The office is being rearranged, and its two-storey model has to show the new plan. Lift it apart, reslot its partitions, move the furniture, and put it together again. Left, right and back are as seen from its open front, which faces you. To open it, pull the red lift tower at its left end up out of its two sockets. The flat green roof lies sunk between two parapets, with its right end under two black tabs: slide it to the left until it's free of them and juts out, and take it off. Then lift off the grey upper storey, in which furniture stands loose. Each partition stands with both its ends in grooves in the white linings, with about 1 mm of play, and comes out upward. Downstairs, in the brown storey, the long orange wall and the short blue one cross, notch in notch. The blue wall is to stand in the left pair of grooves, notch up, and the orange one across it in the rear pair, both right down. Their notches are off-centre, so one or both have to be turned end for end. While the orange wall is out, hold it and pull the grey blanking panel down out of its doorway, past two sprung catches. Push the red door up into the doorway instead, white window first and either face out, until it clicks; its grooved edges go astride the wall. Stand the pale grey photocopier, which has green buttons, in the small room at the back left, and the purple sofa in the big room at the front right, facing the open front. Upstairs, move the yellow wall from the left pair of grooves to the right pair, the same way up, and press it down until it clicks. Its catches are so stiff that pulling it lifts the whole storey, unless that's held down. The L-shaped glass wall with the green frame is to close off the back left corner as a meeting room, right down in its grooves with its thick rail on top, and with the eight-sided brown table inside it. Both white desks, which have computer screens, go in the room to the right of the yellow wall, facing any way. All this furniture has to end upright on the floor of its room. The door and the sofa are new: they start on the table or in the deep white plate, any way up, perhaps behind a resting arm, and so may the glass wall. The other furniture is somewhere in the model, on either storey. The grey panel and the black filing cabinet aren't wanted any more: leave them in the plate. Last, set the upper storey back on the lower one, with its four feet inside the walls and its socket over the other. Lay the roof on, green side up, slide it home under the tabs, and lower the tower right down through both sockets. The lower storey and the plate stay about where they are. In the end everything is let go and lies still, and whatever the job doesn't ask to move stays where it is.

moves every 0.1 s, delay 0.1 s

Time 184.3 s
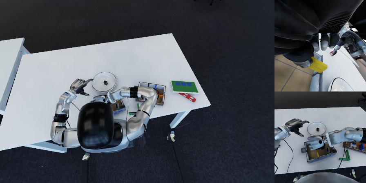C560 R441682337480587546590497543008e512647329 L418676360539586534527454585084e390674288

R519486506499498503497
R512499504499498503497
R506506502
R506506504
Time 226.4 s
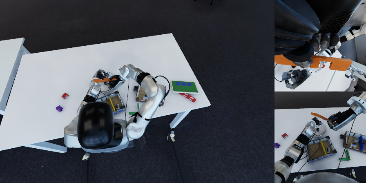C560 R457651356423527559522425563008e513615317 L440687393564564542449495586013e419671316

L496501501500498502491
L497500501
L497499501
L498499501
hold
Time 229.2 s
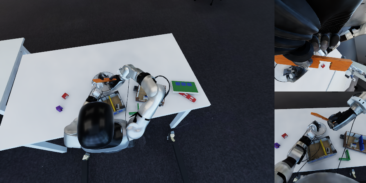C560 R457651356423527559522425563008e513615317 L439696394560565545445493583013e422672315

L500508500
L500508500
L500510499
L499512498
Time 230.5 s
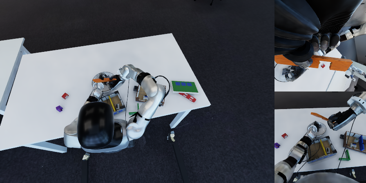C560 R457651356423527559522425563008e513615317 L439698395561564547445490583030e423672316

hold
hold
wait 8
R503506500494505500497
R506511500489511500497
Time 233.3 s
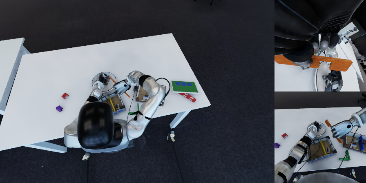C560 R470674356476579557571475565008e515621321 L439698395561564547445491583031e423672316

R507514499483516500497
R509514499483517500497
R509514499483517500497
R508514500483517500497
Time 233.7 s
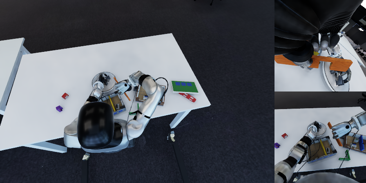C560 R473679356486589544583486555008e514624323 L439698395561564547445491583031e423672316

R508514500483517500497
R508513500483517500497e500514507
R508513500483517500497e501515506
R506511500484516500497
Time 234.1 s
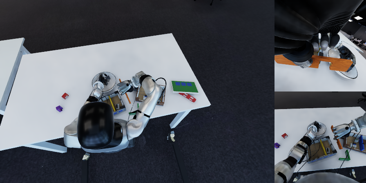C560 R477686355497597524593494537008e513628326 L439698395561564547445491583031e423672316

R504508501486514500497
R504508500487513501497
R505507500489511501497
R503504500493508501497
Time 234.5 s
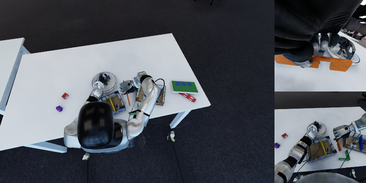C560 R478690355500599511597498525008e512632328 L439698395561564547445491583031e423672316

R502503500494506500497
R502504500494507500497
R503505500493508500497
R504505500492509501497
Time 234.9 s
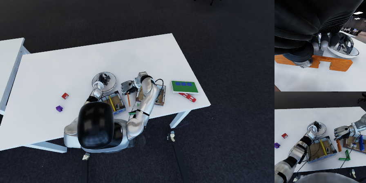C560 R480692355501600502599499516008e511634329 L439698395561564547445491583031e423672316

R503503500494506501497
R501500500497504501497
R499498500
Re503503499
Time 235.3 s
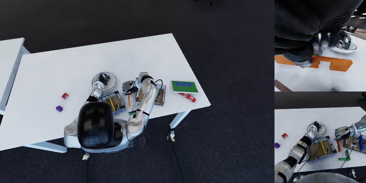C560 R481693356501600498599499510008e511636329 L439698395561564547445491583031e423672316

R499498499
R498497499
R500498501
hold
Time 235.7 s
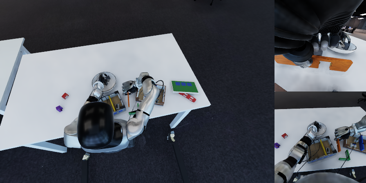C560 R480693355500600497600501510008e512636329 L439698395561564547445491583031e423672316

hold
hold
hold
R500502501
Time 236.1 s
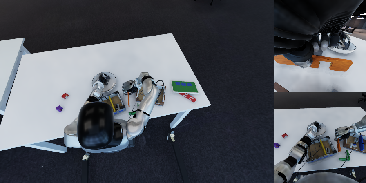C560 R480693355500600497600500510008e512636329 L439698395561564547445491583031e423672316

R501505501501500500497
R501507501
R500508500
R500509499
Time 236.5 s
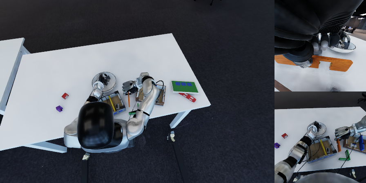C560 R481694356500600498600500510008e512637329 L439698395561564547445491583031e423672316

R499509500
R499509500
R499508500
R500508500
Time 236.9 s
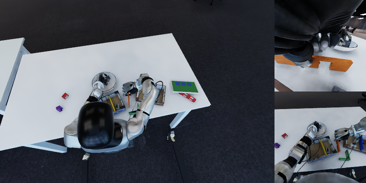C560 R480697356500600497600500510008e511639329 L439698395561564547445491583032e423672316

R500508500
R500506500
R500504500
R501504499
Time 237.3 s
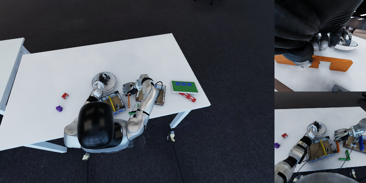C560 R480698356499600498600501510008e511640330 L439698395561564547445491583032e423672316

R501503499
R501503499
R501503499
R501503498
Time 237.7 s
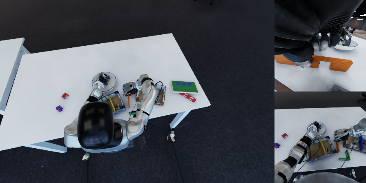C560 R480698356499600498600501510008e511640330 L439698395561564547445491583032e423672316

R500500500500500500497
hold
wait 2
R500500500500500500528
R500500500500500500528
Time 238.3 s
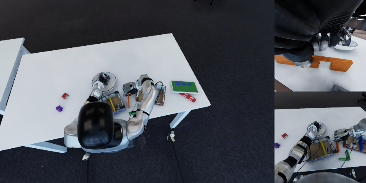C560 R480698356499600498600501510009e511640330 L439698395561564547445491583032e423672316

R500500500500500500517
hold
hold
hold
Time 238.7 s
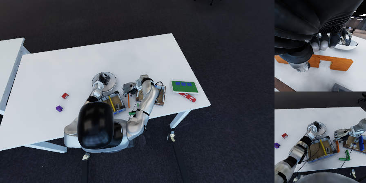C560 R480698356499600498600501510027e511639329 L439698395561564547445491583032e423672316

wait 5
R500488500
R500476500
R502469499
R503470496
R516480494498504500515
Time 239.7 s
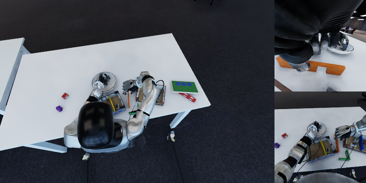C560 R481689357500600500599500510027e513635328 L439698395561564547445491583032e423672316

R529489491498507500515
R533496491498508500508
R535500490499507498500
R536502490499507498500
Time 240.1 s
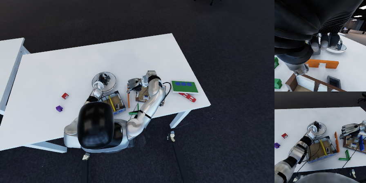C560 R490685355499600499600501501039e519632324 L439698395561564547445491583032e423672316

R536503490499506498500
R523504493499503499500
R519503494499503499500e510505492
R518503495499504499500
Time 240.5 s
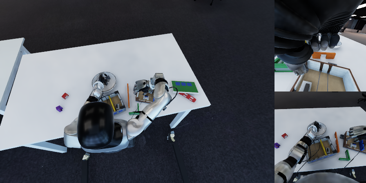C560 R501686352500600499600500494039e524632319 L439698395561564547445491583032e423672316

R518501496500504499500
R515501497
R513502497499502499500
R511502497
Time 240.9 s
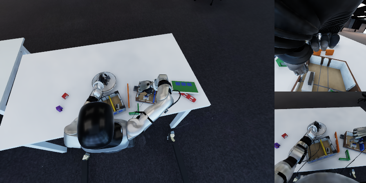C560 R506685352500600500600500490039e527633317 L439698395561564547445491583032e423672316

R510502497499503500500
R511503496
R510503496
R509504496498502499500
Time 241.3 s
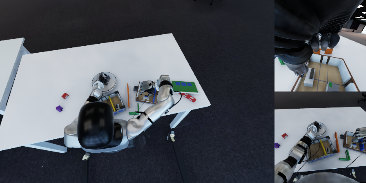C560 R509685351500600500599500488039e527633316 L439698395561564547445491583032e423672316

R506504497
R504504497
R503504498
R502504498
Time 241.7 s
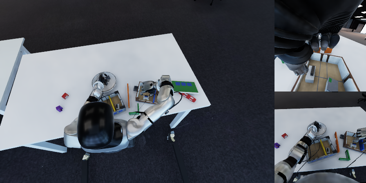C560 R510685351500600500599500487039e528633316 L439698395561564547445491583032e423672316

R502503498
R501503497
R501503498
R500502498
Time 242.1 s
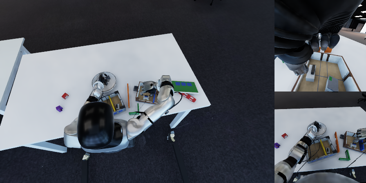C560 R511686351501600500599499486039e528633316 L439698395561564547445491583032e423672316

hold
hold
hold
hold
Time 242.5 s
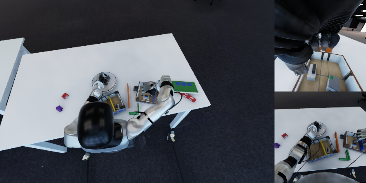C560 R511686350501600499599499487039e528633316 L439698395561564547445491583032e423672316

R501506505
R502512508
R503514511
R504507509
R503505506
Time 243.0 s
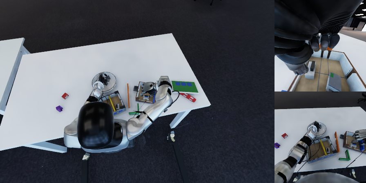C560 R511690352501600497599499487039e526636319 L439698395561564547445491583032e423672316

R503506504
R502509503
R501505503
R501504503
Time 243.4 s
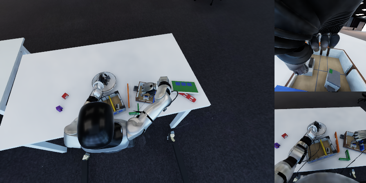C560 R511693353501600497599499487039e525638320 L439698395561564547445491583032e423672316

R501505502
R501508502
R501505503
R500502503502501500460
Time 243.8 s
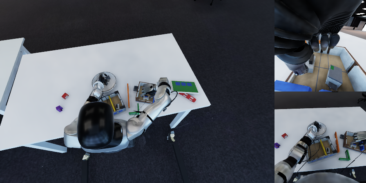C560 R512696352502600497599497488040e525639320 L439698395561564547445491583032e423672316

R500499503502501501460
R499499502502501501484
R499499503501501501484
R499499503501501501484
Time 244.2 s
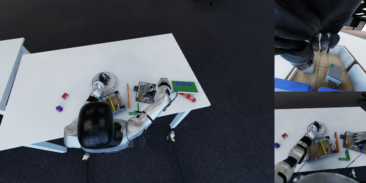C560 R512696352502600498599498487021e525639320 L439698395561564547445491583032e423672316

R499498502
hold
hold
hold
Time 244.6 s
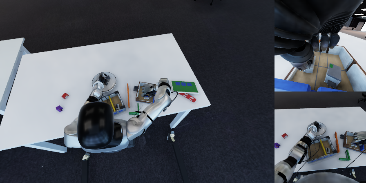C560 R512696353502600498599498486021e525639320 L439698395561564547445491583032e423672316

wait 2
R500488501
R500477501
R501470499
R502472495
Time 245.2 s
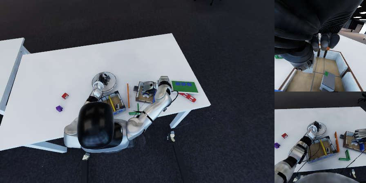C560 R511689355500600501599501486021e525636319 L439698395561564547445491583032e423672316

R498478494497502498490
R493483494497504498490
R488487494497506499490
R482486496498506501490
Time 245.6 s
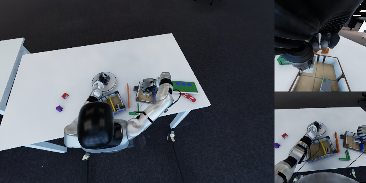C560 R510681354503600500598497483021e526631317 L439698395561564547445491583032e423672316

R479490495499507501490
R476493495499508501490
R475497496499509501490
R474499496498509501490
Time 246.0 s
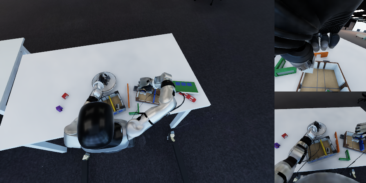C560 R504677352503600500596498473021e529629312 L439698395561564547445491583032e423672316

R472499496498510501490
R471500496498511501490
R469501496499512501490e507504491
R468501495499513501490e506505493
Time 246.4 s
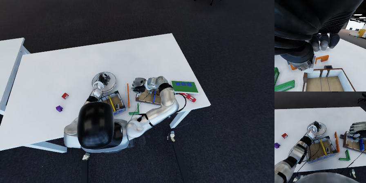C560 R494677351502600498592497460021e531628308 L439698395561564547445491583032e423672316

R467499497500512501490
R468499498501511500490
R471502498500511500490
R471502497500511500490
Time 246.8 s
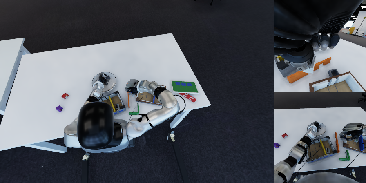C560 R485678350502600498586497448021e531628308 L439698395561564547445491583032e423672316

R472503497500511500490
R474504497501511500490
R475505498501511501490
R475505498501511501490
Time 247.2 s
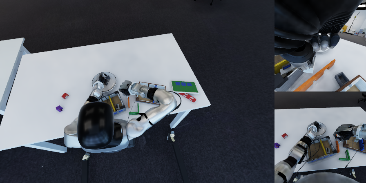C560 R474679349502600497577497437021e527627313 L439698395561564547445491583032e423672316

R476506498501510501490
R479506498501509500490
R484505499501508500490
R490502500501505501490
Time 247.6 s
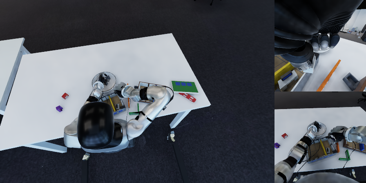C560 R467682348502600496571496430021e522626319 L439698395561564547445491583032e423672316

R492502501501504501490
R491502500
R490502499501502501490
R490502499501503501490
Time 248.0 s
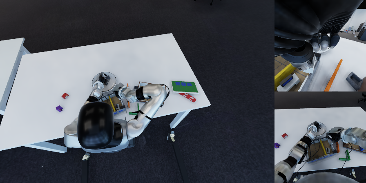C560 R465683348502600496567496426021e518626322 L439698395561564547445491583032e423672316

R490502499501503501490
R490502499501503501490
R493500500
R495499500
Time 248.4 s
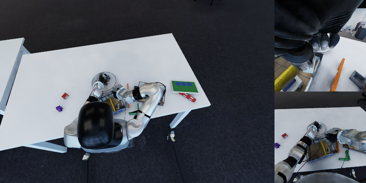C560 R462685347502600495563495423021e514627325 L439698395561564547445491583032e423672316

R497499500
R497499500
R498499500
R498499500
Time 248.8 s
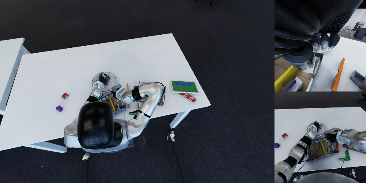C560 R462684347501600496563496422021e514628325 L439698395561564547445491583032e423672316

R498499500
R498499500
hold
hold
hold
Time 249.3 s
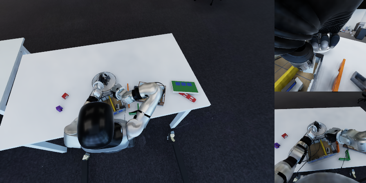C560 R461684347501600496563497423021e514628325 L439698395561564547445491583032e423672316

hold
R496505499502500499490
R493510499504499499490
R494510500504500499490
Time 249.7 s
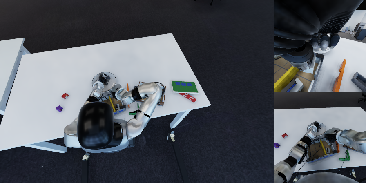C560 R459686346501600498565498424021e513629326 L439698395561564547445491583032e423672316

R498509502
R500508502
R501509502
R503508503
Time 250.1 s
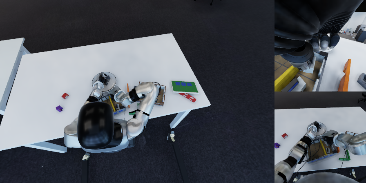C560 R458689346501600500565499424021e510632328 L439698395561564547445491583032e423672316

R503509503
R503509503
R502506503
R503502503
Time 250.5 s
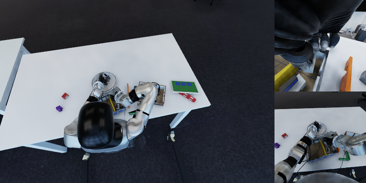C560 R458692346501600500565499424021e509633329 L439698395561564547445491583032e423672316

R503501502
R503501502
R502501502
R502501501
R502501501
hold
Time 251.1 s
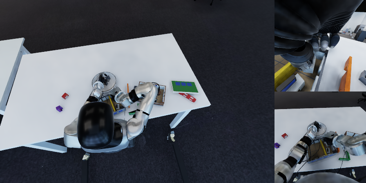C560 R459692347501600500565499424021e509634329 L439698395561564547445491583032e423672316

hold
hold
R500503500
R500505500
R500507500
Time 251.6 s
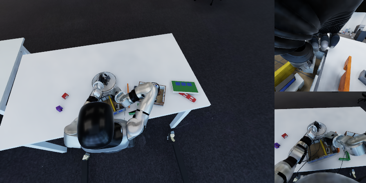C560 R459693346502600500564499423021e509634329 L439698395561564547445491583032e423672316

R500507501
R500507501
R500507501
R500505501
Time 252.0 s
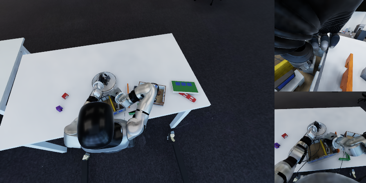C560 R459695347502600500564499423021e509636330 L439698395561564547445491583032e423672316

R501504500
R500500500500500500490
hold
hold
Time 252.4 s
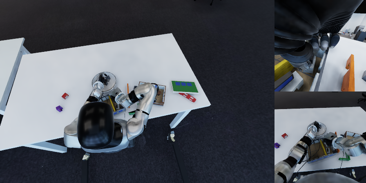C560 R459695347501600502565501424021e509637330 L439698395561564547445491583032e423672316

hold
R500500500500500500517
R500500500500500500517
R500500500500500500513
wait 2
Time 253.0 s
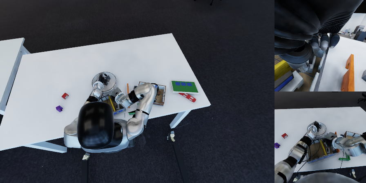C560 R459695347501600501565501424029e509636330 L439698395561564547445491583032e423672316

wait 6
R500489500
R500478500
R501470499500501500500
R502471496
